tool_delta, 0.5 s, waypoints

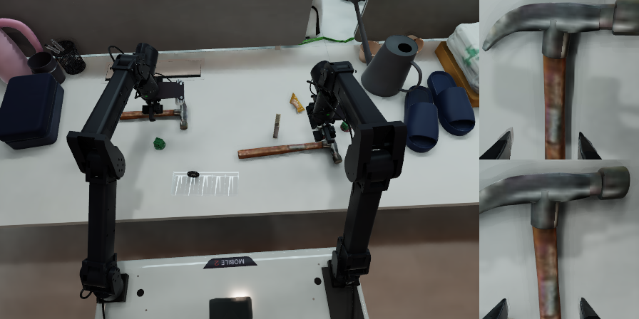R 220 756 514, 0 100 -2, 11 -2 -99, 49. L -283 750 637, -3 95 32, 5 32 -95, 46. Camera 842, -2 87 49, 100 2 0

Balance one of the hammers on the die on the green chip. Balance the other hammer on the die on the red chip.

R463497546500500500501 L465504559494501500493
